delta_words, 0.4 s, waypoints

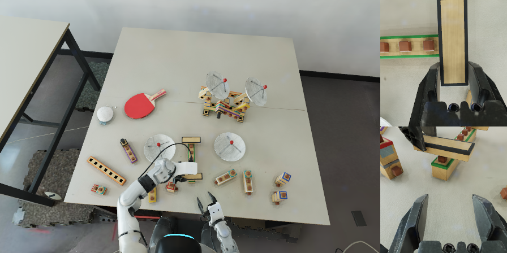R 73 1005 181, -42 24 87, 90 2 43, 50. L -8 987 268, 50 87 0, 2 -1 -100, 31. Camera 1050, 1 88 47, 100 -1 0

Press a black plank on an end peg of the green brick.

R right 0 tipaway 0 open 1 L left 1 down 6 near 1 tipaway 0 close 31
